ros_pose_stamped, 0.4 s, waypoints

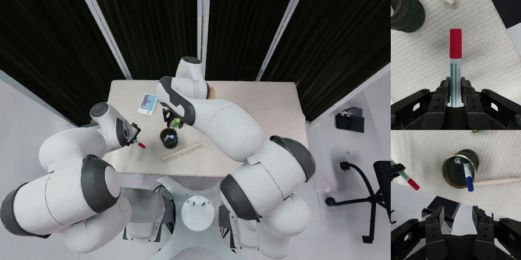R 358 133 238, -38 21 -90, 19 -94 -30, 42. L 314 350 115, 1 -11 -99, -88 48 -6, 14. Camera -26 21 1139, 38 2 -93, 8 -100 1
right_pose: {position: {x: 0.3580, y: 0.1327, z: 0.2382}, orientation: {x: -0.967, y: -0.121, z: 0.180, w: 0.131}}
right_gripper: {position: 0.0422}
left_pose: {position: {x: 0.3138, y: 0.3498, z: 0.1152}, orientation: {x: 0.508, y: -0.860, z: 0.051, w: 0.023}}
left_gripper: {position: 0.0140}

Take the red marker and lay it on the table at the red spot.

right_pose: {position: {x: 0.3552, y: 0.1483, z: 0.1840}, orientation: {x: -0.921, y: -0.343, z: 0.178, w: -0.045}}
right_gripper: {position: 0.0427}
left_pose: {position: {x: 0.3098, y: 0.3635, z: 0.0371}, orientation: {x: 0.450, y: -0.893, z: -0.002, w: 0.001}}
left_gripper: {position: 0.0001}
